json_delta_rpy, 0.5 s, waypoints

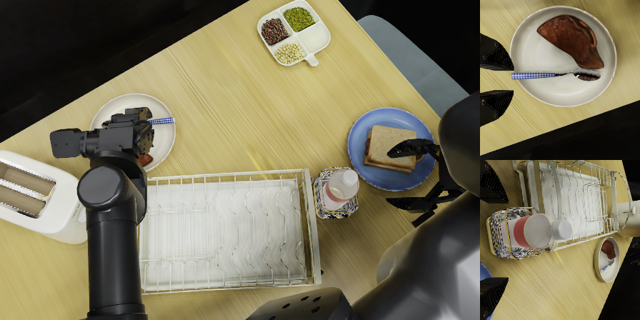R 137 -127 175, 50 58 -64, 76 -65 0, 90. L 522 223 154, 40 -30 -87, 77 -41 50, 25. Camera 107 256 1056, 25 -17 -95, -56 -83 0

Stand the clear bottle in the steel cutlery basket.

{"right": {"position": {"x": 1.0, "y": -21.0, "z": 13.2}, "rotation": {"roll": -0.2, "pitch": 0.1, "yaw": 0.2}}, "left": {"position": {"x": 0.0, "y": 0.1, "z": -0.1}, "rotation": {"roll": 0.0, "pitch": -0.1, "yaw": 0.0}, "grip": 0.25}}
